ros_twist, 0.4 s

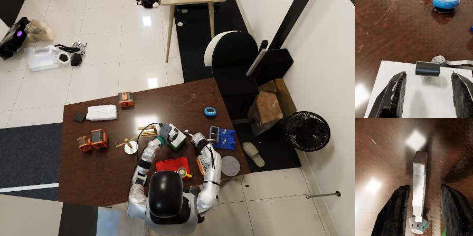R 377 -144 21, 30 0 -95, -63 75 -20, 30. L 402 -10 112, 65 -63 -43, -70 -71 -1, 49. Camera -32 -31 1135, 46 0 -89, -3 -100 -1

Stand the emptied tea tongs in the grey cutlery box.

right_twist: {linear: {x: 0.001, y: -0.001, z: 0.000}, angular: {x: 0.00, y: 0.00, z: -0.01}}
right_gripper: {position: 0.000}
left_twist: {linear: {x: 0.000, y: 0.000, z: 0.000}, angular: {x: 0.00, y: 0.00, z: 0.00}}
left_gripper: {position: 0.050}
